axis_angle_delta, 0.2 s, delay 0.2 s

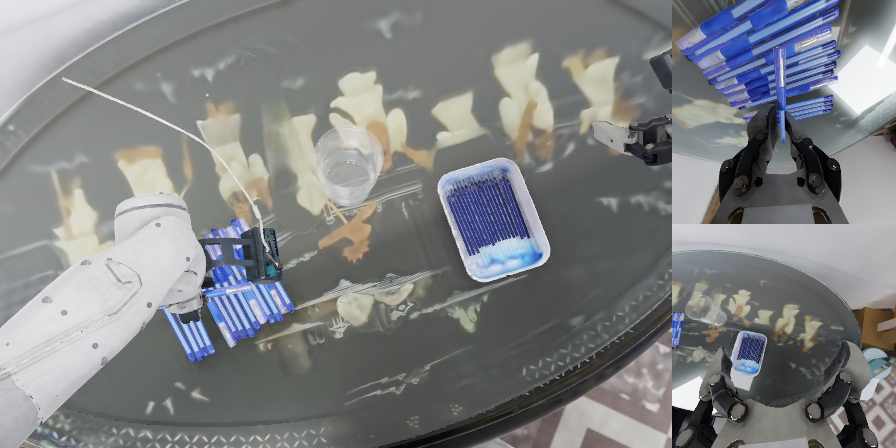R 458 -343 273, 79 22 -57, 28 -96 2, 126. L 404 194 39, 2 0 -100, -100 2 -2, 7. Camera 171 56 1029, 28 -6 -96, -22 -98 0

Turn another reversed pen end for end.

left position: -0.3 0.0 0.0; rotation: -0.01 0.01 1.00 56.2; gripper: 0.0
